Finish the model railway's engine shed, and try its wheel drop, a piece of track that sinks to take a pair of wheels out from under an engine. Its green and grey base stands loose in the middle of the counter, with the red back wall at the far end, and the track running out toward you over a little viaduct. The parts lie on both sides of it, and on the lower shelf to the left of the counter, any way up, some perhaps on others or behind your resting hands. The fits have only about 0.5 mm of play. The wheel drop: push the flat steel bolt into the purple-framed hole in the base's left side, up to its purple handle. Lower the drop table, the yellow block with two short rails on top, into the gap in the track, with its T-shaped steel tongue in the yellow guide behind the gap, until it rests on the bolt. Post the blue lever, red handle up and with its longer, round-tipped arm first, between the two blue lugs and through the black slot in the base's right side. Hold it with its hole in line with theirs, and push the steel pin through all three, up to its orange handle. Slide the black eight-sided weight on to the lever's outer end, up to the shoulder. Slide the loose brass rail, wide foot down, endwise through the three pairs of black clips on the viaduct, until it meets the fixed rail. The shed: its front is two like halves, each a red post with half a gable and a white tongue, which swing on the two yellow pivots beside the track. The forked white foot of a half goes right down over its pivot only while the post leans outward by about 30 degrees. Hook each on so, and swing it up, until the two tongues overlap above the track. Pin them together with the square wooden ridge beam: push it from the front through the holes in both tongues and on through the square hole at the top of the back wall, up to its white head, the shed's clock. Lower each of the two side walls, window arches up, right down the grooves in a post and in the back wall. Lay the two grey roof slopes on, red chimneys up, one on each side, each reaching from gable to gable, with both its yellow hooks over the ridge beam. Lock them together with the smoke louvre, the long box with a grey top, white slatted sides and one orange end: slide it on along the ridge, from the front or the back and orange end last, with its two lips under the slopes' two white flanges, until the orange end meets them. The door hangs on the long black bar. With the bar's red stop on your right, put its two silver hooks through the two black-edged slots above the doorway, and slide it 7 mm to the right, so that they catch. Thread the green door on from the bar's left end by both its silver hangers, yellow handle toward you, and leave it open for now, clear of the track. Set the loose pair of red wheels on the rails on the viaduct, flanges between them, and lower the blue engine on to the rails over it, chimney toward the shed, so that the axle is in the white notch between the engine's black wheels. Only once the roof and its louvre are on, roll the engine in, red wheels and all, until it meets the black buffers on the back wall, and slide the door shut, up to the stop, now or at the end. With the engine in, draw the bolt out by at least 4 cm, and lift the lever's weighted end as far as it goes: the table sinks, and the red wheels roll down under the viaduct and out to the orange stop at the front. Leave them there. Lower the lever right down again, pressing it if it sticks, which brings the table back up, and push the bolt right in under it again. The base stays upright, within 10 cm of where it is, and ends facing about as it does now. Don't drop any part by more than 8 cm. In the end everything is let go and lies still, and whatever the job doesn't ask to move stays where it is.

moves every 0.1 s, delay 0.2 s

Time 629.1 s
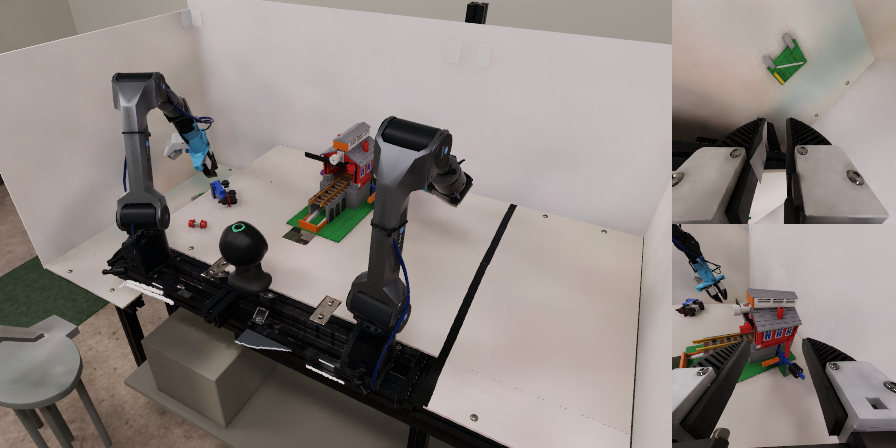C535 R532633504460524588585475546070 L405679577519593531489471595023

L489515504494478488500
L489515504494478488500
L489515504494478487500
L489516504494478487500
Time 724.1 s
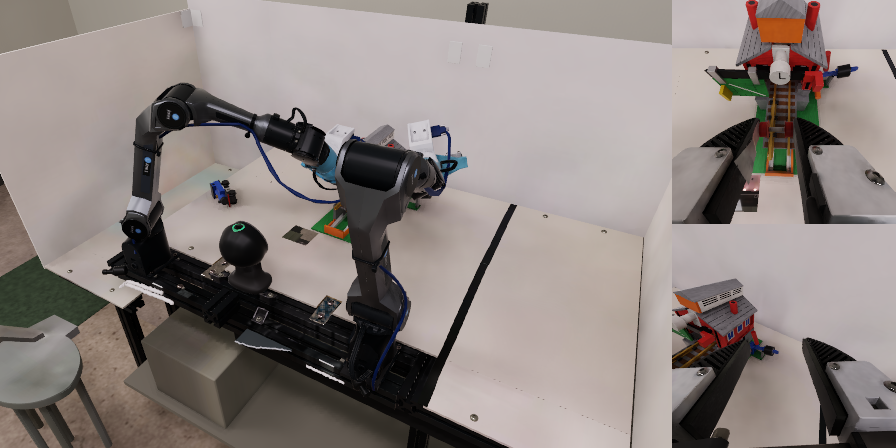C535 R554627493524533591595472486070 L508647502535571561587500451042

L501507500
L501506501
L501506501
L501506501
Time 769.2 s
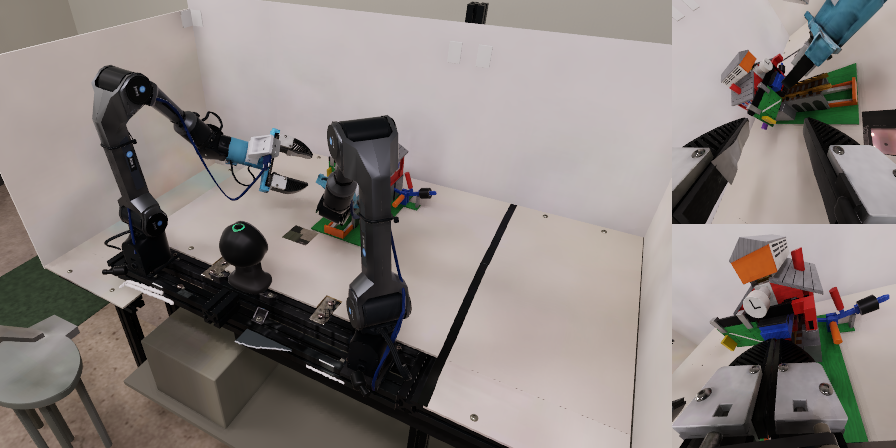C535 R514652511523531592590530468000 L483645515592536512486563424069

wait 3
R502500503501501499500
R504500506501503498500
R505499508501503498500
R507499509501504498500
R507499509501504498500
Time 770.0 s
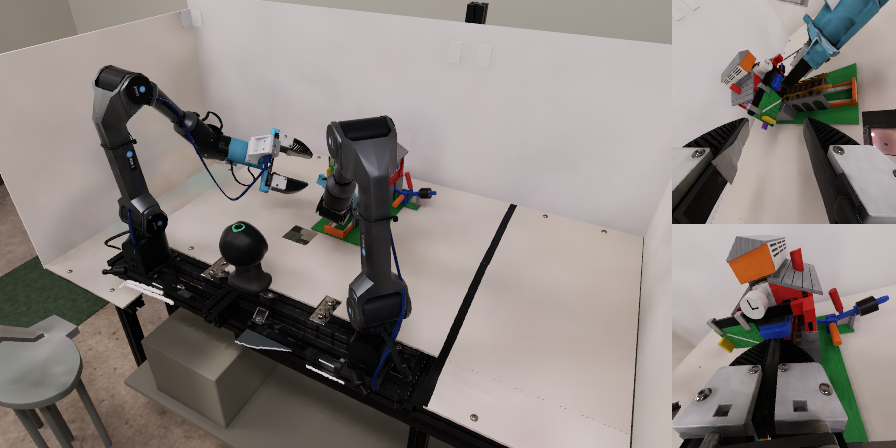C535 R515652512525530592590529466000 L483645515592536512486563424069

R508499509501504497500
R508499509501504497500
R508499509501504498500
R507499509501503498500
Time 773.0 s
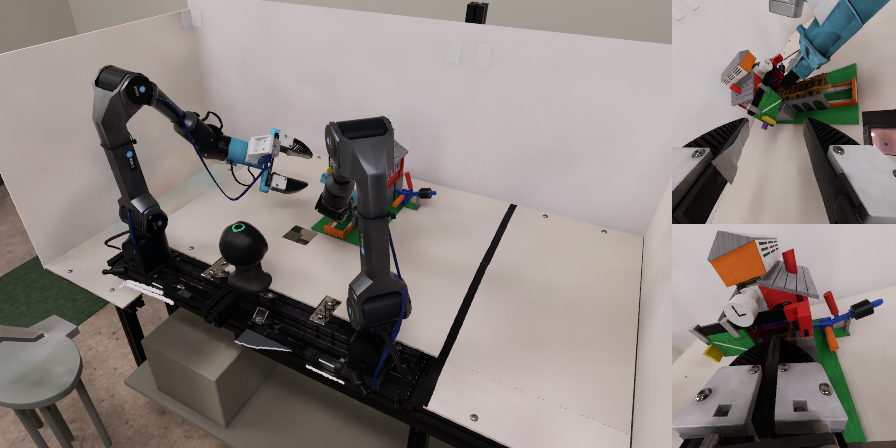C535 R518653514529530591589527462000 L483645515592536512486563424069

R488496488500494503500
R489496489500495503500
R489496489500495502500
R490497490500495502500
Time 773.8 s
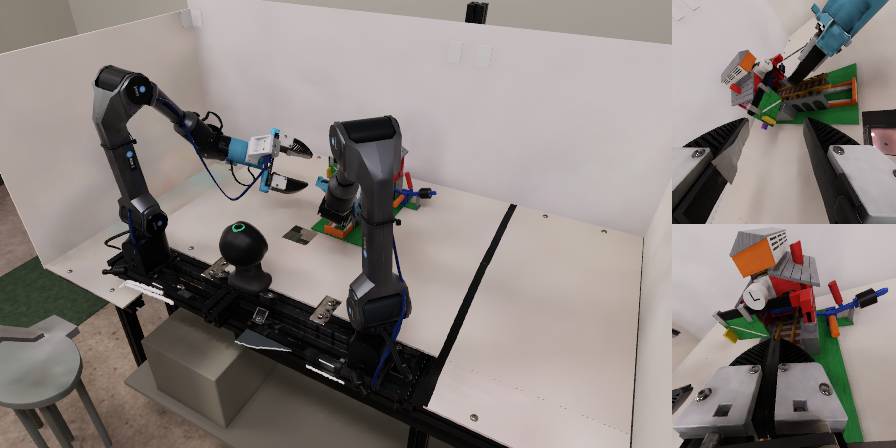C535 R513653508520534592590531469000 L483645515592536512486563424069

R495496496
R496496497
R496496497
R497496498
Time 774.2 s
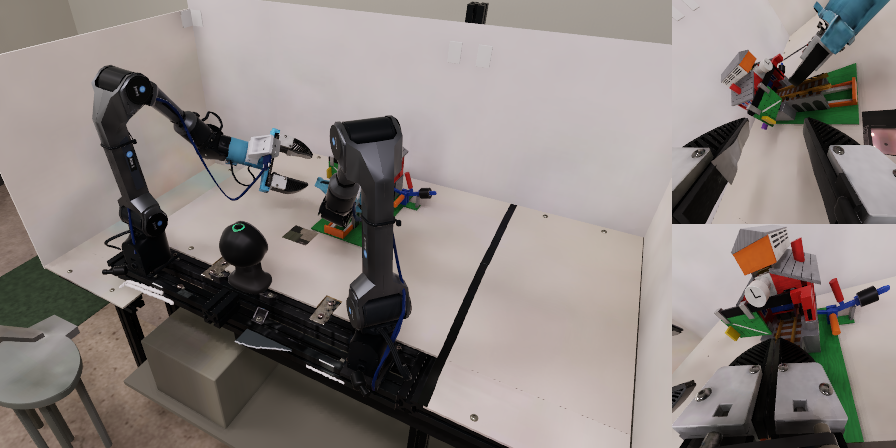C535 R512653507519534592590531470000 L483645515592536512486563424069

R498496499
R500497500
hold
hold
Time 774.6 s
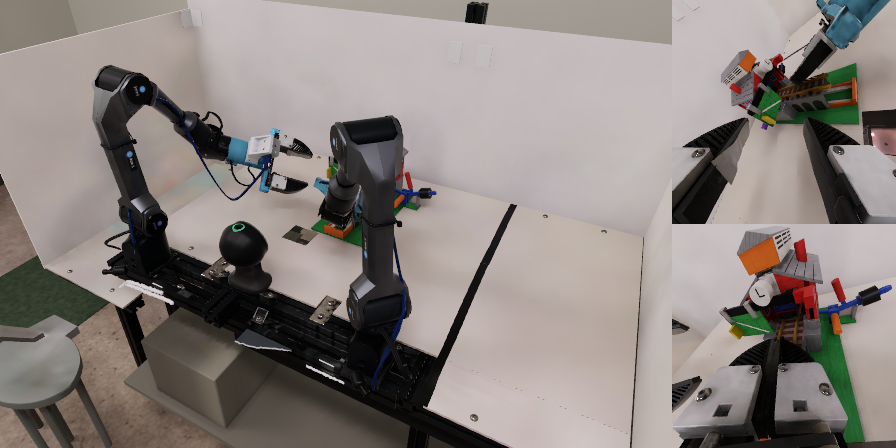C535 R511652506517534593590532472000 L483645515592536512486563424069

hold
hold
R499491501500500506532 L502504515503501504467
R497482501501501511532 L505507529506502508467
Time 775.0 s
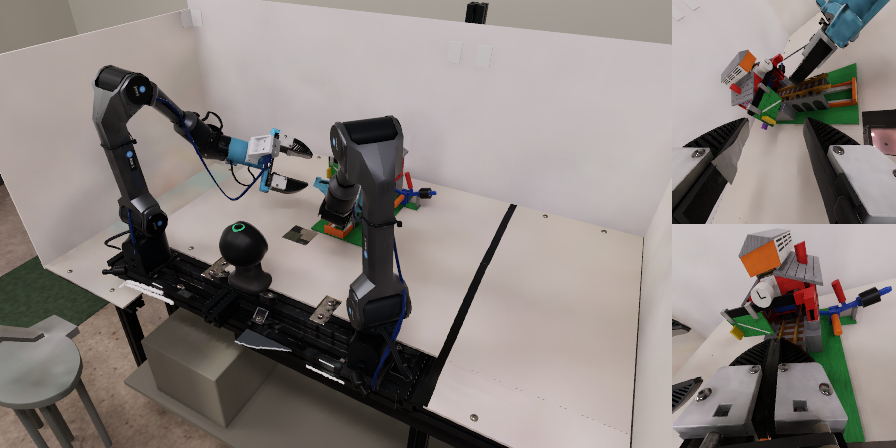C535 R511652506517533593591532472000 L483645515592536512486563424069

R494477502501500515522 L506510540507502510480
R497483503501501511505 L502509530505501508500
R499484502500501512500 L505514528504503507500
R499483501499501514500 L510518529504505507500
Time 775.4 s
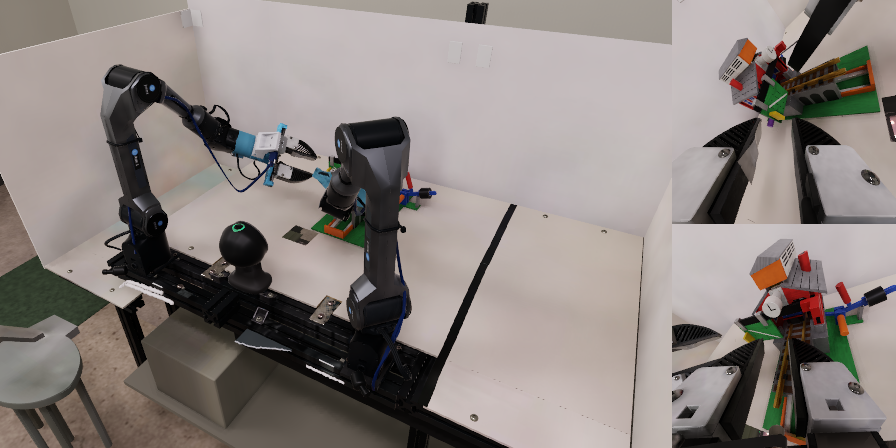C535 R509646506513533594587541473031 L485646523590541512479566428037

R499480501499501516500 L514521533505507507500
R499478501499502518500 L520521530506506506500
R500479501499502519500 L526520525506506504500
R500481500498502517500 L527517519505505503500
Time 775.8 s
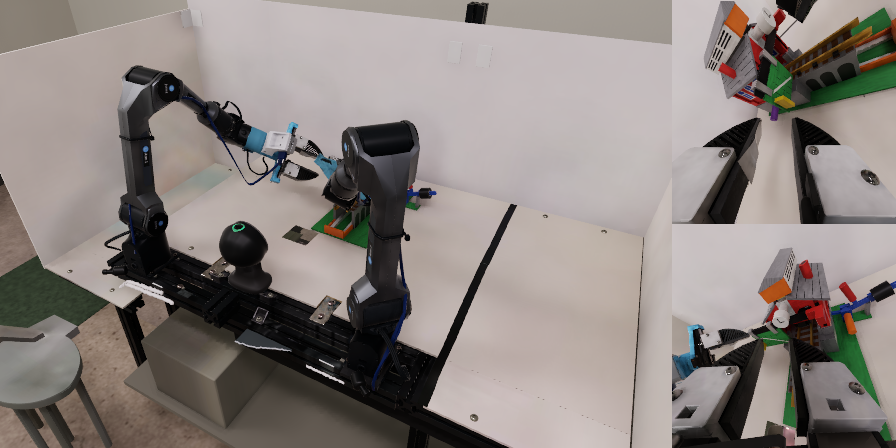C535 R509641506510534594581552473032 L489651531588547509470568433037

R501481499497502520500 L530517512504504502500
R502479498496502522500 L532517507503502501500
R504479498495502524500 L522513504
R505481498494502525500 L511506503
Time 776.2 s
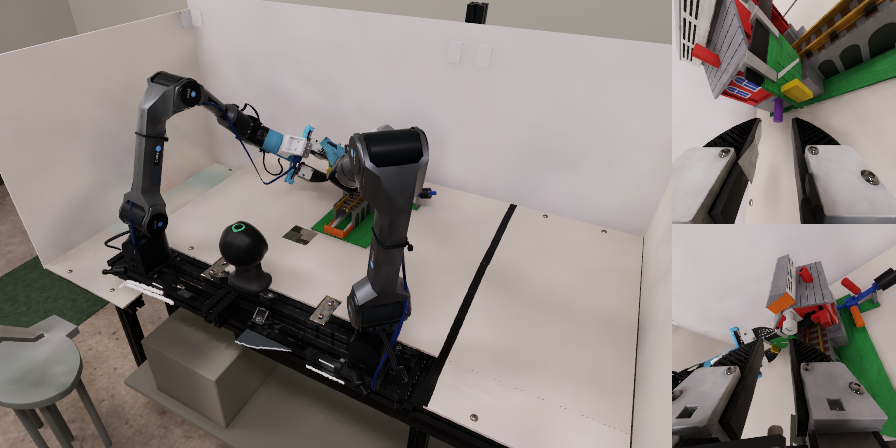C535 R509633506504536593567568470032 L499658539587550506464570439037

R506484497493502525500 L503501503
R506487497493503525500 L500499504
R506490498492503525500 L500499503
R507492499492503525500 L500499503
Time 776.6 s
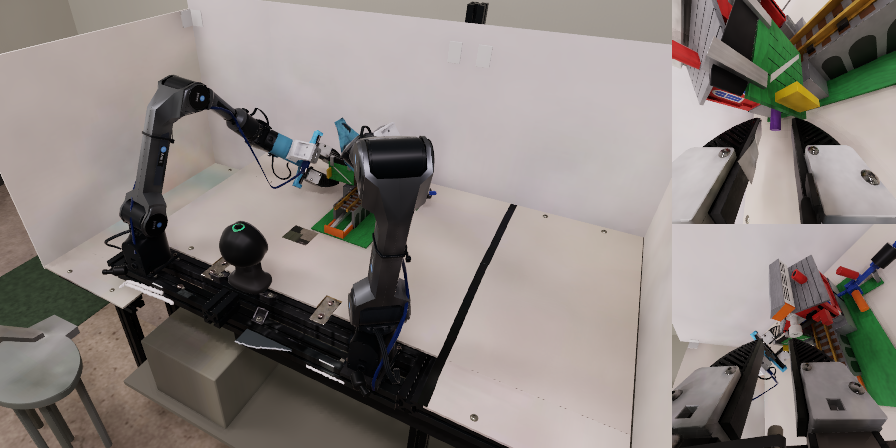C535 R511627505498541591549580465032 L503661539586550505463570439037

R509495499491503525500 L500499503
R509496500491504524500
R510498501491504525500
R511502503491504524500
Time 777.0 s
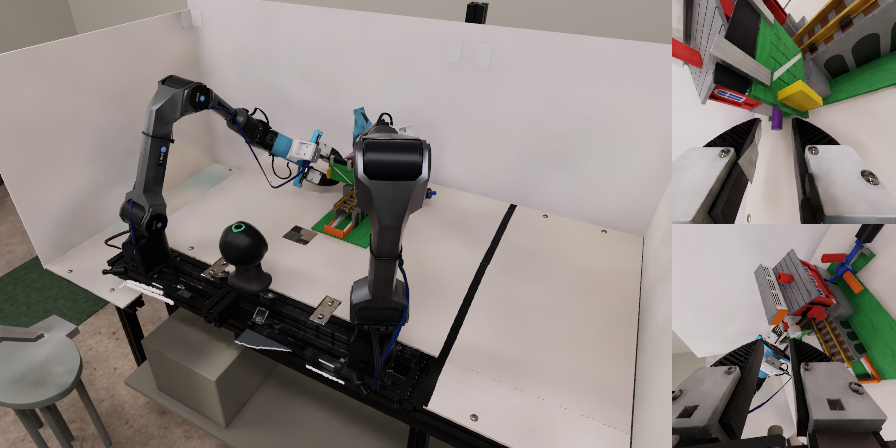C535 R515624505491548587522587455032 L503660540586550506463571440037

R513506504491504524500
R513507504491505525500
R514507505492505525500
R515507506492506525500
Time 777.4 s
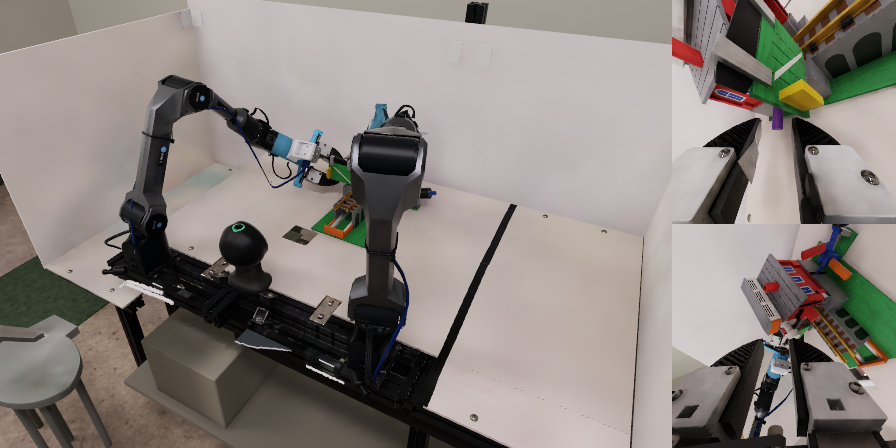C535 R520624505485552584500585447032 L503660540586550506463571440037

R517509506492506524500
R518510506492506524500
R519511506493507524500
R520512507494507525500
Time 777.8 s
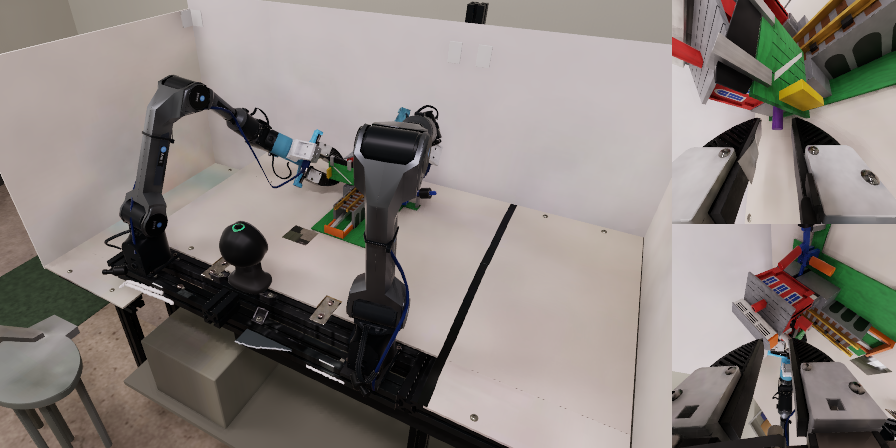C535 R528628507478556580472575440032 L503660540586550506463571440037

R521513507494508525500
R522514506494508525500
R522515506494508524500
R522517505495508524500
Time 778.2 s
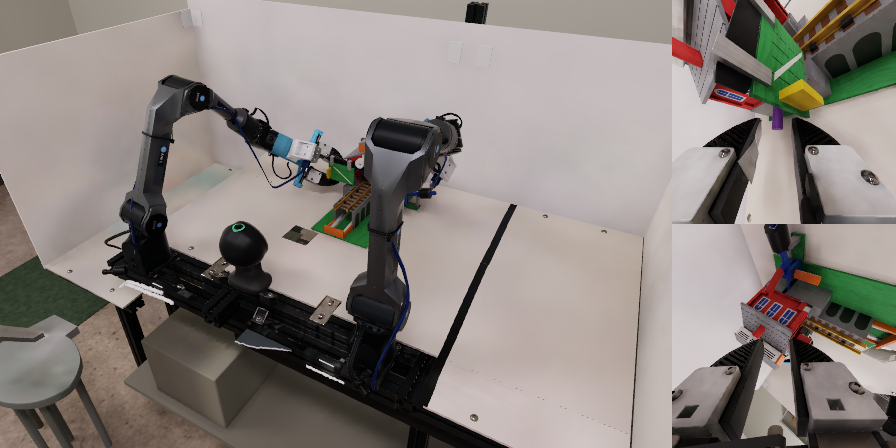C535 R536634508474557578448560439032 L503660540586550506463571440037

R523519505495509524500
R523520504495510524500
R521519505496509523500
R517517505497508520500
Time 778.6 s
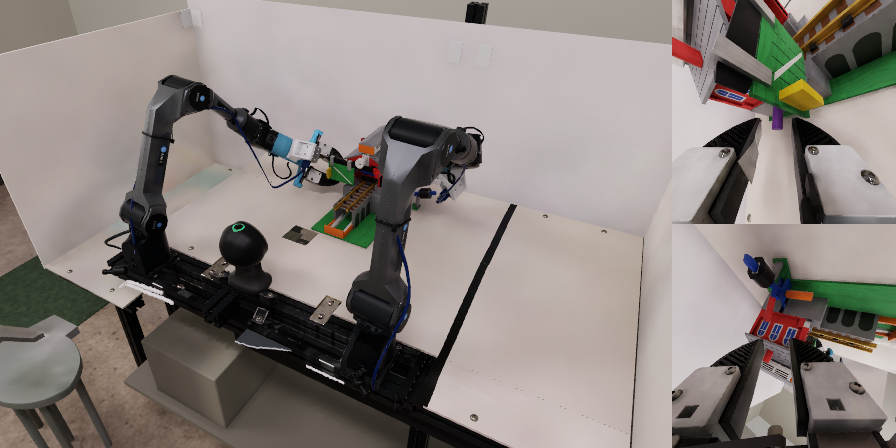C535 R544640509470556577431544442032 L503660540586550506463571440037

R513514505498506517500
R506506504499504512500
R500503507501502508500
R496501510501500506500
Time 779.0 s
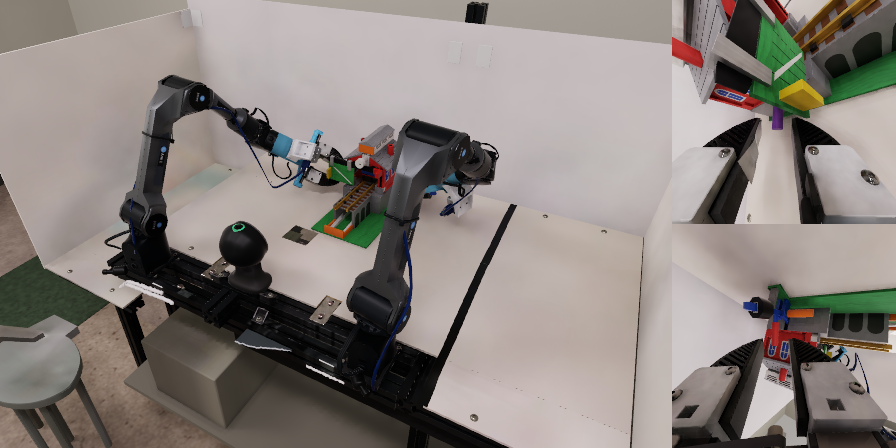C535 R552649510468555577418524449032 L503660540586550506463571440037

R495502512502500505500
R495502512502500505500
R494502511502500504500
R495501511502500503500
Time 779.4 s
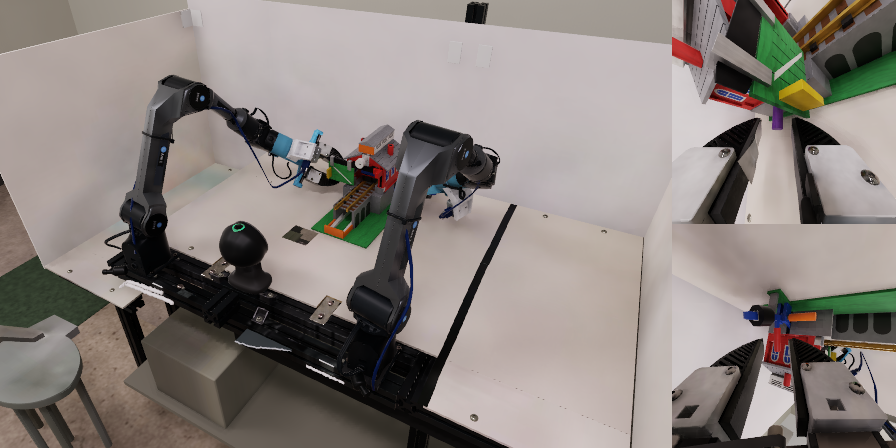C535 R552652511467554577416520450032 L503660540586550506463571440037

R496501511502500503500
R497501511502499503500
R497499508
R497497506
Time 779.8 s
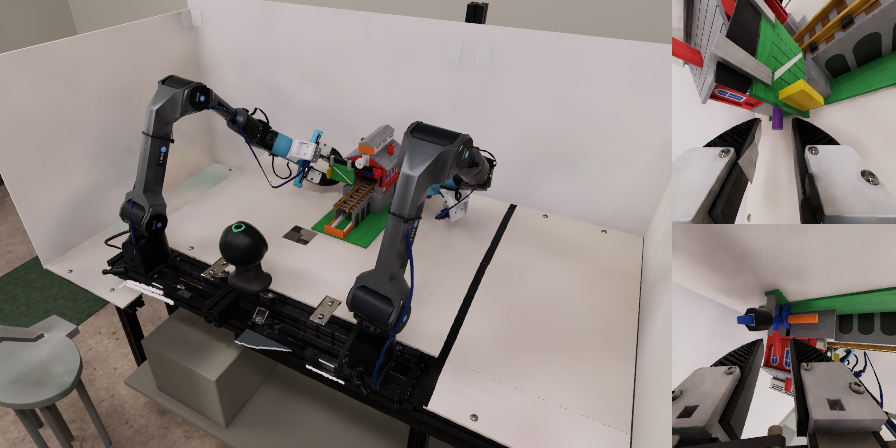C535 R551654513467554577415518451032 L503660540586550506463571440037

R497496505
R497496505
R497496504
R497496504
R497496503
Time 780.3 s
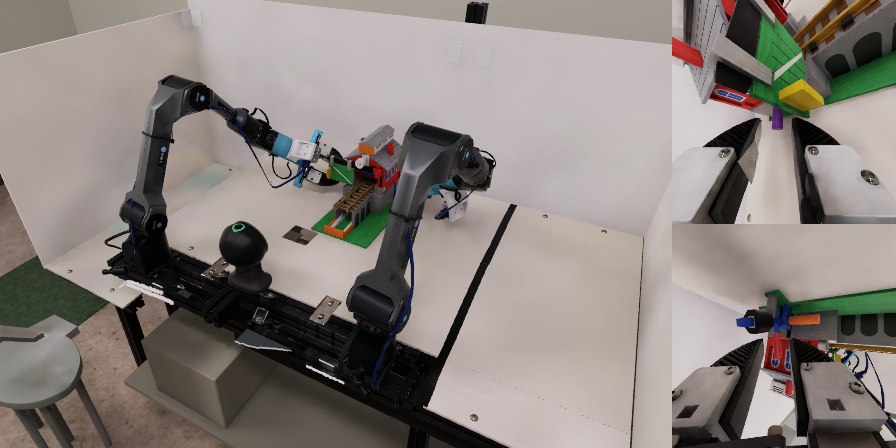C535 R551654514467554577415518451032 L503660540586550506463571440037

R497497502
R497498501
R498499500
hold
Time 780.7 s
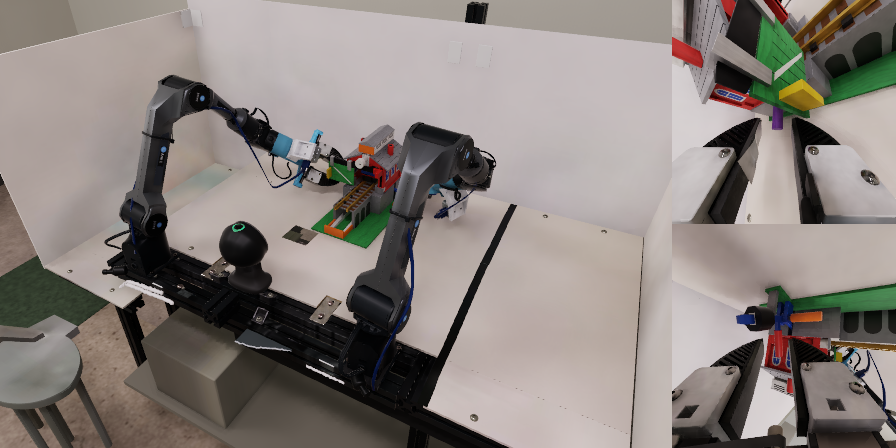C535 R551653515466552578415517451032 L503660540586550506463571440037

hold
hold
R498503504 L505503500
R497506508 L510505500
R496507510 L512506500
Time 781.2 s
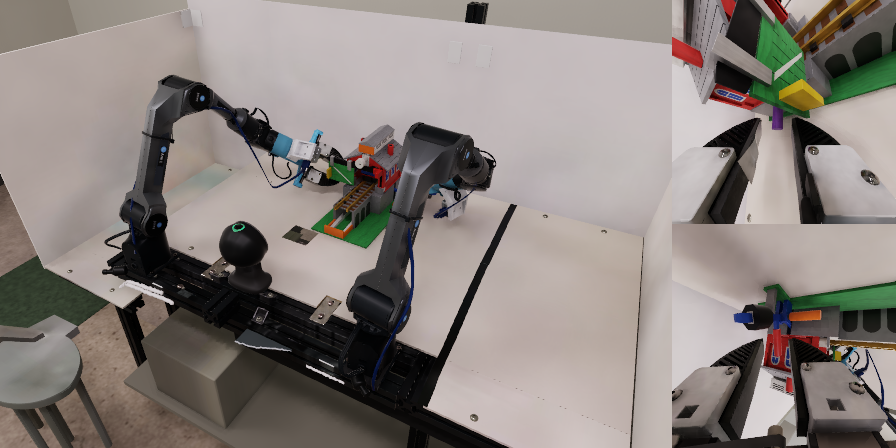C535 R551653515465552578415517450032 L503660540586550506463571440037

R498507510 L513505498
R500505508499502498500 L511504497
R501505507 L510503498
R501505507 L510503498
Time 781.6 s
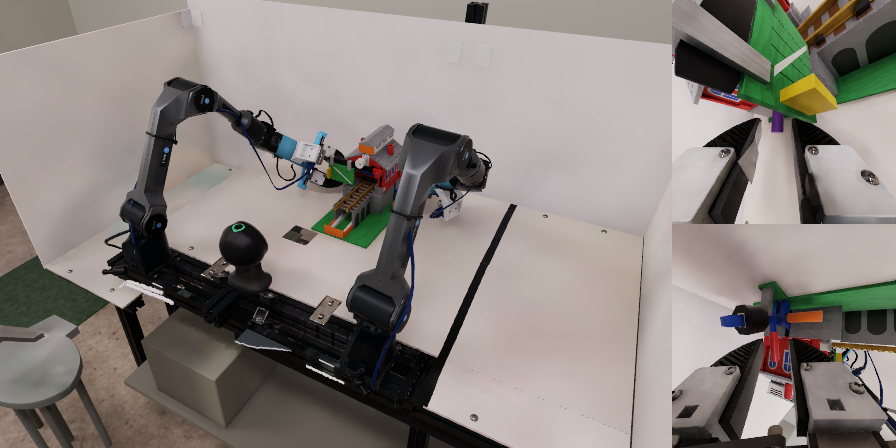C535 R548655518464552578415516449032 L506662541586550507464571439037

R501506507 L510504498
R501505506 L508503497
R502503504 L506502497
R503502502 L504500497
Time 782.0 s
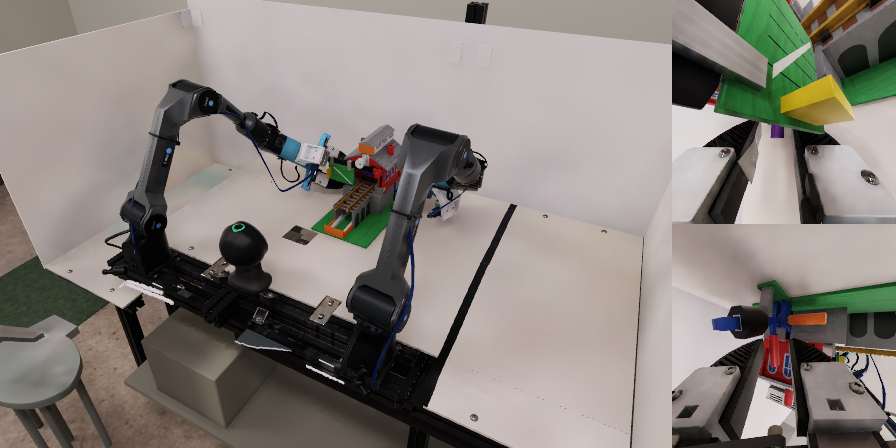C535 R547656520464552577415517449032 L509664541586550507464571439037

R504501501 L503499497
R504501501 L503499496
R504501501 L503499496
R503501501 L502499497
R502501500
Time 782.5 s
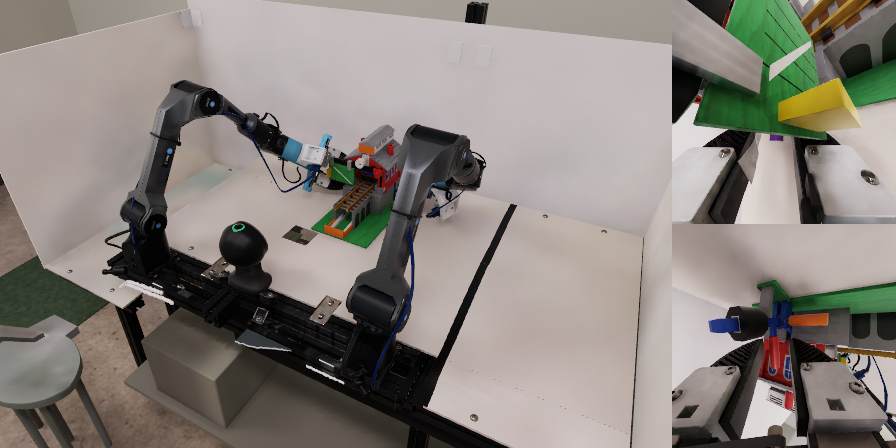C535 R548657521465552578415517450032 L510664541586550506464571439037

hold
hold
hold
R500500500500500501468 L500500500500500500463
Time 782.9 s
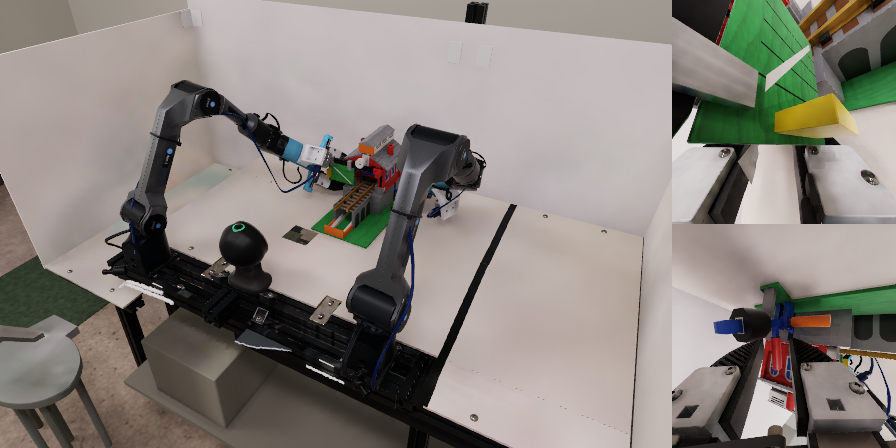C535 R548657521466553578415518451032 L510664540586550506463571440037

R500500500500500501468 L500500500500500500463
R500500500500500501483 L500500500500500500478
R500500500500500500489 L500500500500500500484
R499500500500500500489 L500500500500500500484
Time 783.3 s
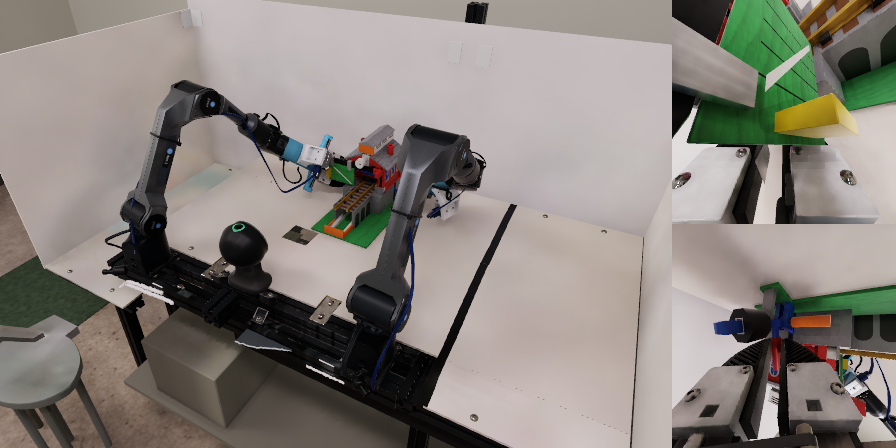C535 R548657521466553578415518451012 L510664540586550506463571440017

R500500500500500500489 L500500500500500500484
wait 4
L497500502
L494500503
L489500507
L483500509
L480500511
L479501511
L481500510
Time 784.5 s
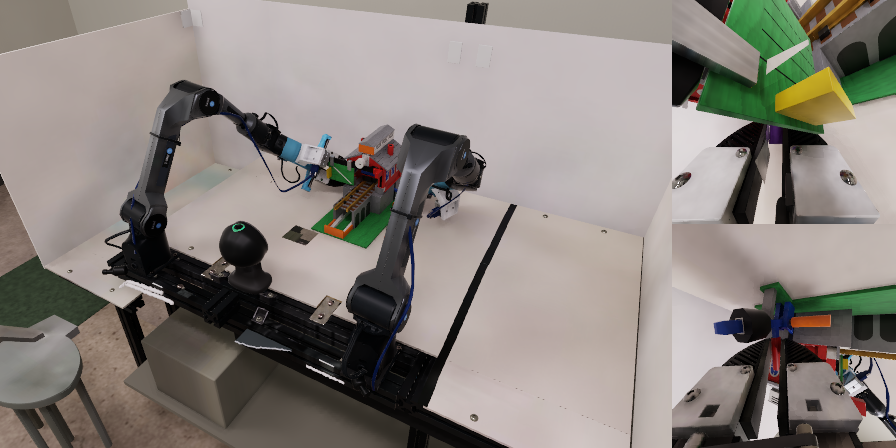C535 R548657521466553578415518451012 L508664541586550506463571440017

L486500507
L487500506
L487499506
L486500506
